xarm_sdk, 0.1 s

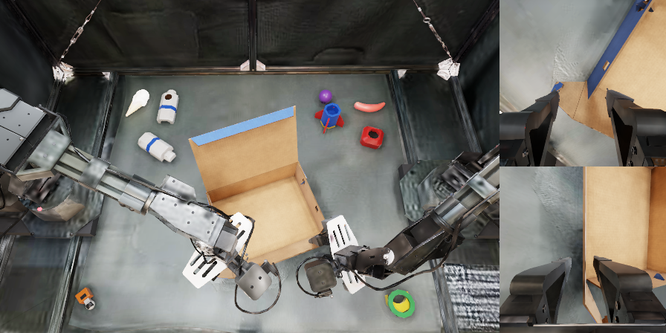R -126 -145 62, 27 48 -83, 84 31 45, 25. L -155 61 103, 0 1 -100, 76 -65 -1, 48. Camera -295 -15 828, 43 2 -90, 1 -100 -2
right.set_servo_cartesian([-126.3, -145.0, 62.2, 151.7, -18.7, 120.3])
right.set_gripper_position(343)
left.set_servo_cartesian([-154.6, 61.2, 103.2, -179.6, -0.3, 49.6])
left.set_gripper_position(672)

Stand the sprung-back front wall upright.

right.set_servo_cartesian([-125.1, -140.3, 60.6, 151.8, -19.2, 119.7])
right.set_gripper_position(130)
left.set_servo_cartesian([-154.6, 61.3, 103.1, -179.7, -0.4, 49.6])
left.set_gripper_position(679)
